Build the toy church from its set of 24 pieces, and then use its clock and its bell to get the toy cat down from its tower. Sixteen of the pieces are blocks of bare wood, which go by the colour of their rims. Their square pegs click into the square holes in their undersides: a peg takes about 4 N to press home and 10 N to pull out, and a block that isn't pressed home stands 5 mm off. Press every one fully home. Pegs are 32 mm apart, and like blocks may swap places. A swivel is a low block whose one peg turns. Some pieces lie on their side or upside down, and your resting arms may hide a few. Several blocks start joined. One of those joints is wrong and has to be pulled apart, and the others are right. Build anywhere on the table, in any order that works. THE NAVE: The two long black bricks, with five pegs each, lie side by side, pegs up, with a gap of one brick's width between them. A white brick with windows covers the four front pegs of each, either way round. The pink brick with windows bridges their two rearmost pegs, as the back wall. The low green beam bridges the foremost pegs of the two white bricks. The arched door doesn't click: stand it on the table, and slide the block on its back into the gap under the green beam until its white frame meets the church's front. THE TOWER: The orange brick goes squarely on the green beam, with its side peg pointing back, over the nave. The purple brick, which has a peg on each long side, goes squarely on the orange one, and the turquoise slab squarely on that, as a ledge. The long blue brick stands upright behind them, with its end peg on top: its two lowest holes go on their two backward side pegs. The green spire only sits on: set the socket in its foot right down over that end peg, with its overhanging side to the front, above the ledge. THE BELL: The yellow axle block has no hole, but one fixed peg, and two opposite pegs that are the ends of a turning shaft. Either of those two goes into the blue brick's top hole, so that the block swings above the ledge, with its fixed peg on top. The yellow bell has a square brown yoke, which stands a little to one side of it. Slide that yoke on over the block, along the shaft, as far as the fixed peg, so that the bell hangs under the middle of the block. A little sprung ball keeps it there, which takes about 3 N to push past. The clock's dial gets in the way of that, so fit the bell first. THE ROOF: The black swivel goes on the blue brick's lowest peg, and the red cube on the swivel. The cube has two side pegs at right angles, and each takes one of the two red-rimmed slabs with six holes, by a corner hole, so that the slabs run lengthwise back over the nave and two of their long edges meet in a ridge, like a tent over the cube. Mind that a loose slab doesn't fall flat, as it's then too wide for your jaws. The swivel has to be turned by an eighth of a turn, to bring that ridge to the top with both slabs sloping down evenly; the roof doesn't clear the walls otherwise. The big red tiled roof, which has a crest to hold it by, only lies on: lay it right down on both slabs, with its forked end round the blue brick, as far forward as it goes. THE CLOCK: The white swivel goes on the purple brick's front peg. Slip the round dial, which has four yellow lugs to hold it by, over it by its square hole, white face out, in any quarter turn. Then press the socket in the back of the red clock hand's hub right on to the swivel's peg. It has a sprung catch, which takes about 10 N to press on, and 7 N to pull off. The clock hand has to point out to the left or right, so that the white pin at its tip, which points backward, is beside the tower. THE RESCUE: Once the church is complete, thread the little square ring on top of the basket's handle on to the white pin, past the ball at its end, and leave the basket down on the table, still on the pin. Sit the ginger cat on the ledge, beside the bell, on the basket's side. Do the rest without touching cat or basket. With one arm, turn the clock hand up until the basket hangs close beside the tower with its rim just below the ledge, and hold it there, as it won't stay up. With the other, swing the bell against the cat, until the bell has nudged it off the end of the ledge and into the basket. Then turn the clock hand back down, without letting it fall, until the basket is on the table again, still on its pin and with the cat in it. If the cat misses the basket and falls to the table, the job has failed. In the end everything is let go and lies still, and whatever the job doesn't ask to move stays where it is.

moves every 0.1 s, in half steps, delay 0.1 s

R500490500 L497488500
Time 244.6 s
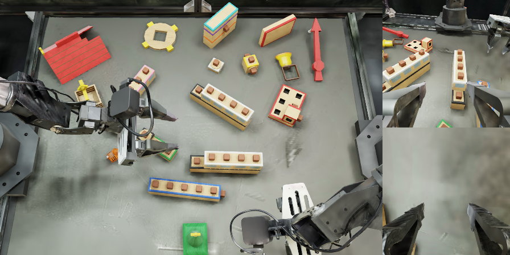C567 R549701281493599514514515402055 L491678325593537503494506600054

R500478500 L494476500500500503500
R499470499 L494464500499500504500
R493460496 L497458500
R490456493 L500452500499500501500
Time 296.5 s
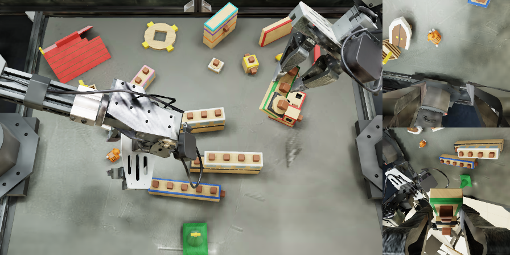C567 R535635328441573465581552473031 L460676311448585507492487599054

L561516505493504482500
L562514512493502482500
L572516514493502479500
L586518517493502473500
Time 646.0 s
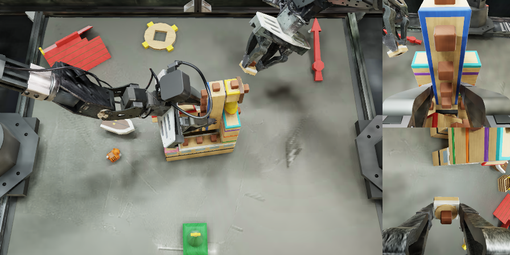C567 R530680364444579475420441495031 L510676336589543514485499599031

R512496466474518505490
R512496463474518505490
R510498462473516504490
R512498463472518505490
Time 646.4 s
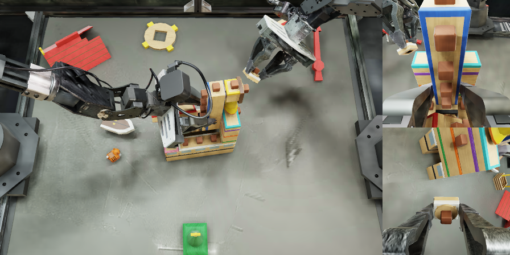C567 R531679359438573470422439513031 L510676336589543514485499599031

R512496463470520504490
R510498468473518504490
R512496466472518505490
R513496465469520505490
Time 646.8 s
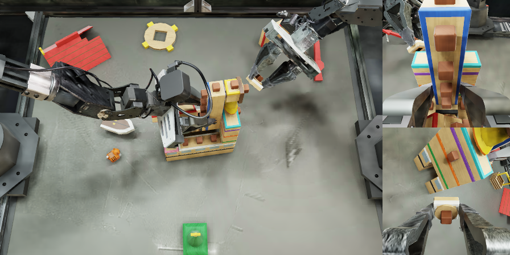C567 R533678353433566467426441531031 L510676336589543514485499599031

R510496470475516503490
R510496470473518504490
R513494468466522505490
R515494466460526505490
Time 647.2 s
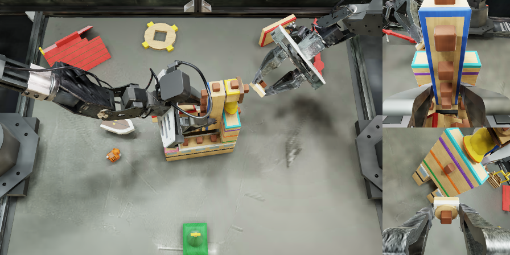C567 R534677349427559465432445549031 L510676336589543514485499599031

R515494469460528505490
R514494472460528505490
R514494475462528507490
R513498476462528507490
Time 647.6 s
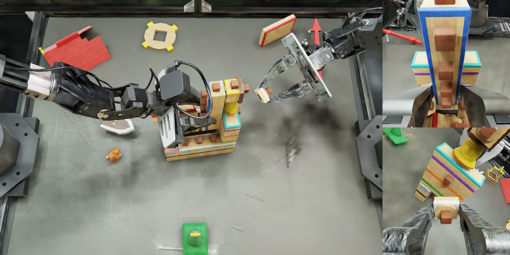C567 R536675344420548465444456570031 L510676336589543514485499599031

R513500476459528507490
R513502476459528507490
R513502479459528507490
R513504482460530505490
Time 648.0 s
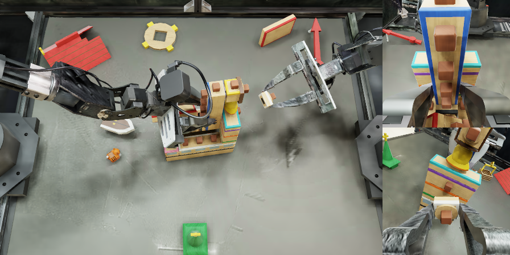C567 R537674341412537470459472587031 L510676336589543514485499599031

R514508483462530507490
R514512486463528505490
R516514487467526504490
R503518489476518501490
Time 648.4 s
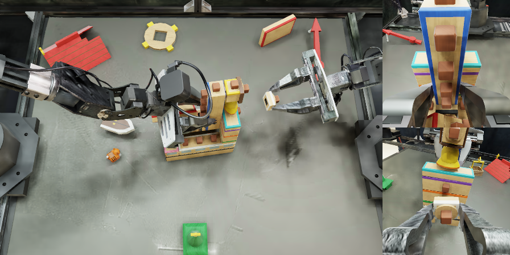C567 R539674341406528481477490597031 L510676336589543514485499599031

R490518484486510500490
R483518483490504498490
R485520484492502497490
R489518489493502499490
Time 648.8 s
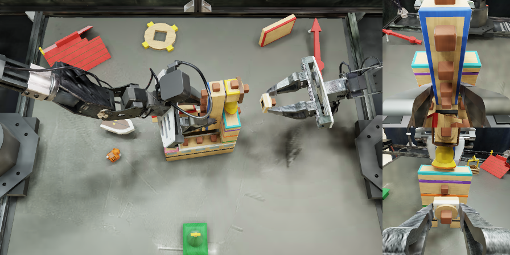C567 R537675340405526485484497599031 L510676336589543514485499599031

R487512493
R486510491
R485508493
R486510491
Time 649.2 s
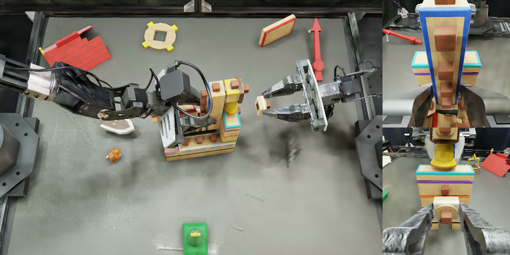C567 R534676339404526486485499599031 L510676336589543514485499599031

R487510493
R490510493
R489508494
R490508493
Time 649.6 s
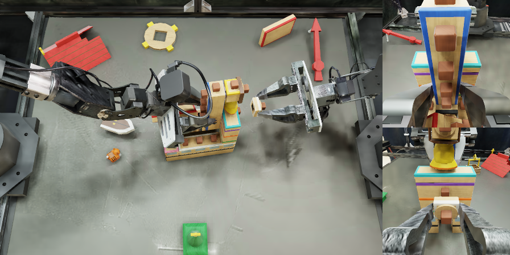C567 R532677339404525486485499599031 L510676336589543514485499599031

R490508493
R490508493
R490506493
R494506494
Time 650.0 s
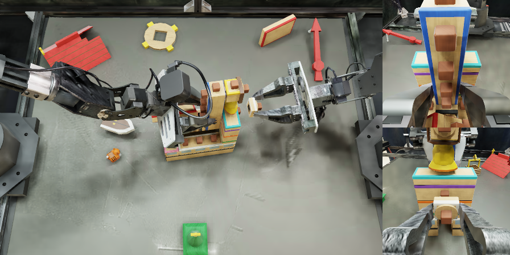C567 R530677339404525486485499599031 L510676336589543514485499599031

R494506494
R493508493
R490506493
R490506493
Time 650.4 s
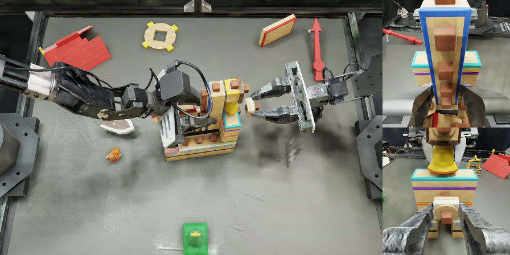C567 R528677338404525486485499599031 L510676336589543514485499599031

R493508493
R497508491
R501506493
R503508494
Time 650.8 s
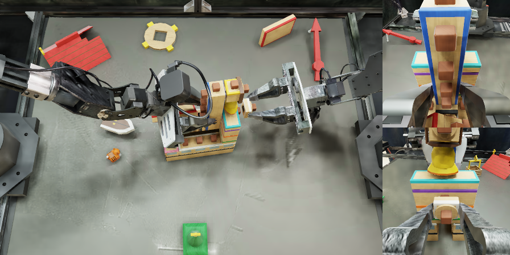C567 R527677338404525486485499599031 L510676336589543514485499599031

R503506494
R503508494
R503506494
R503504494
R501504496
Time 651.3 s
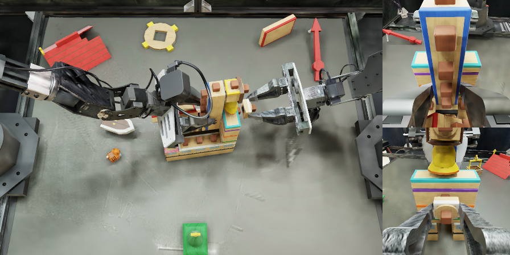C567 R527677338404525485485499599031 L510676336589543514485499599031

R503504497
hold
hold
hold
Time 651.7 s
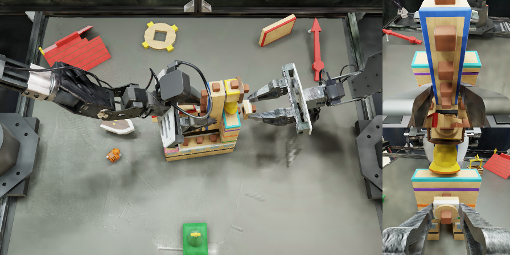C567 R527678338404526485484499599031 L510676336589543514485499599031

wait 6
R497500500
R494498500
R493498501
R490496501
R490496501501498501490
R489494503
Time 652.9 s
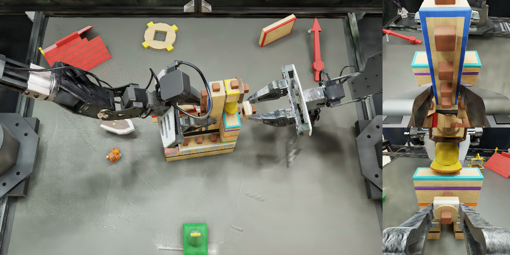C567 R527678337405526485484500599031 L510676336589543514485499599031

R490496504
R491496503
R491494503
R491494503
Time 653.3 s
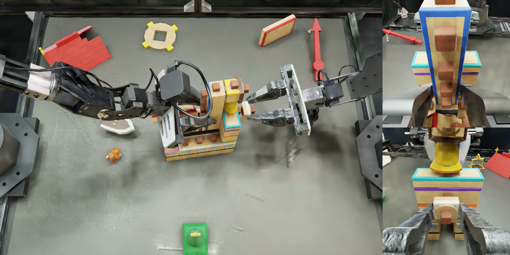C567 R526678337405526484484499599031 L510676336589543514485499599031

R493494504
R494496503
hold
hold
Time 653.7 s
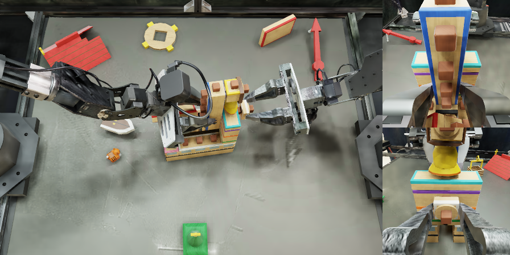C567 R526677338405526484484499599031 L510676336589543514485499599031

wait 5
R497500500
R494502500
R493500499
R494500500
hold
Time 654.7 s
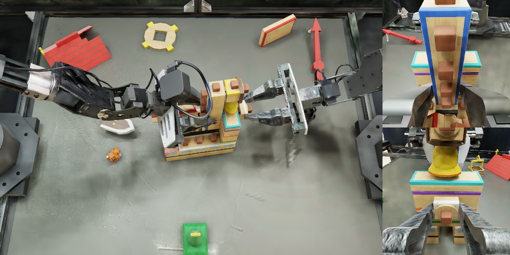C567 R525678337405526484483499599031 L510676336589543514485499599031

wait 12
R497498497500498500490 L501498504
R494496494 L503494503501500499490
R494496494501498501490 L504490501
R492496494 L507490501501500496490
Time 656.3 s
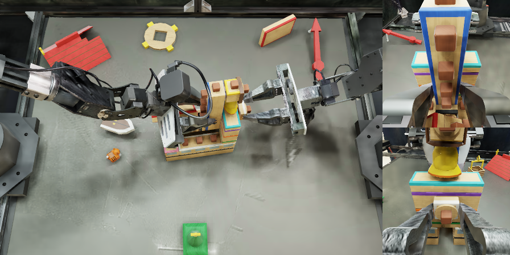C567 R524678337405526484483499599031 L510676336589543514485499599031

R490494493500496503490 L508486503
R490494490 L510484504501500493490
R490492490 L508484503
R487492490 L510484504
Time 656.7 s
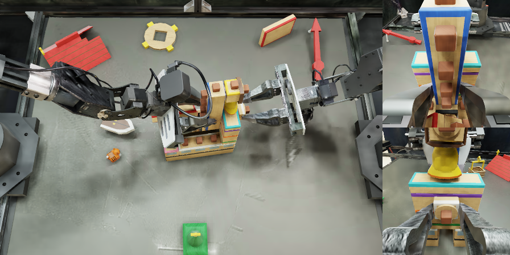C567 R523678337405526484483499599031 L510676336589543514485499599031

R489492489500496503490 L508484506
R489492489 L508486506
R493492490 L508486506
R493492490 L508488506
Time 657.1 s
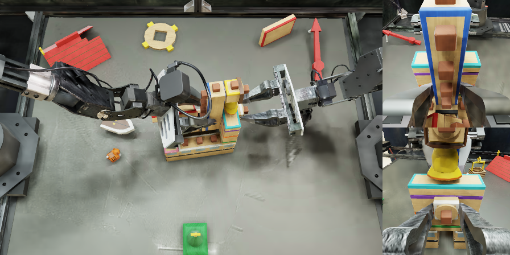C567 R523677337405525484483499599031 L510676336589543514485499599031

R493492490 L508488506
R494494491 L508488506
R493494490 L508488506
R493494490 L508488506
R493494490 L507486504
R492492491 L507488504
R493492490 L508488506
R493492490 L508486506
R493492490 L508488503
R493492490 L508488503
R494494491 L508488503
R493492490 L507488504
R496494493 L506492503
R496496496501498501490 L503494503501500499490
R497498497500498500490 L501498501
R499500499 L501498501
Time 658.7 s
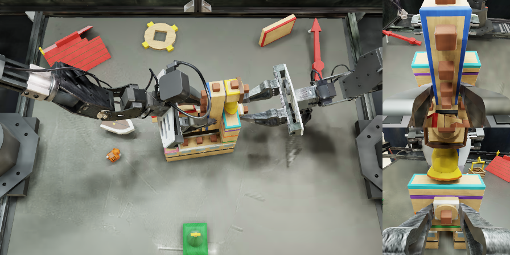C567 R523677337405525484483499599031 L510676336590542514485499599031

hold
hold
hold
hold
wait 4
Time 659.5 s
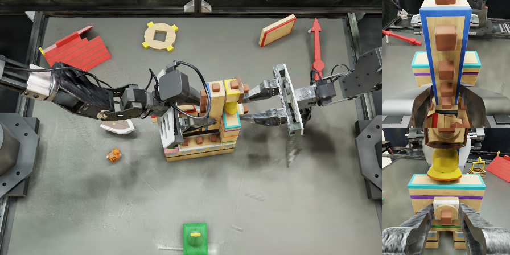C567 R523677337405525483483499598031 L510676336590542514485499599031

hold
R499500499500500500518 L503498500500500500522
R500500497500500500518 L503498500500500500522
R499500499500500500514 L500500500500500500518
R503502506 L496510499
R503502509 L494510497
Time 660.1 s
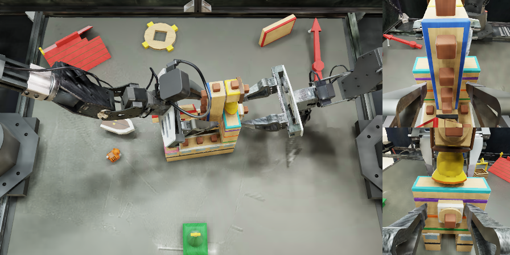C567 R522677336405525482481499598047 L511674336591540514485499599052

R503502509 L494508497
R503502506 L494510497
R513500507 L486502497
R527498507 L475498494
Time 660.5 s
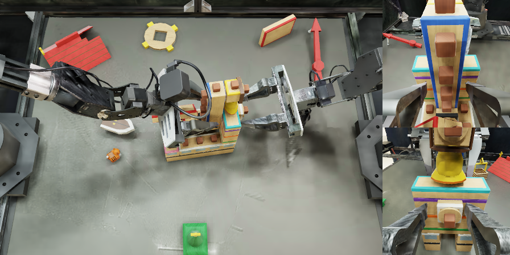C567 R522677336405525482481499598047 L511675336590541514485499599052

R525496506 L476496493
R530494502500502500500 L475494491
R533492499 L470494490
R535492502 L466492488
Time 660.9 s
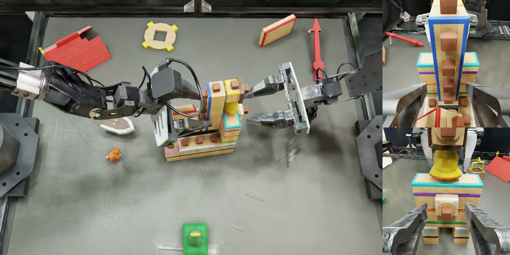C567 R526676337405525484483498598047 L507673336590541515484499599052

R527496502 L475498488
R527496502 L478498488
R531494500 L473496487
R534492503 L469492485
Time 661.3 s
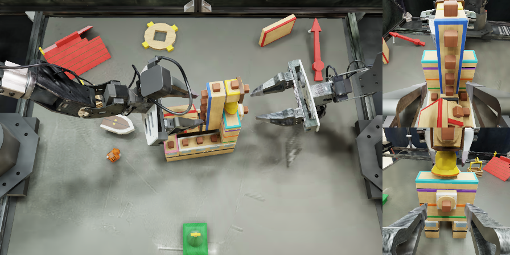C567 R531675338404525484483498599047 L503671336590541515484499599052

R535494505 L466494485
R527496499 L475498486
R514492506497500503488 L477496494499502504488
R506486509494500506488 L476496501499502507488
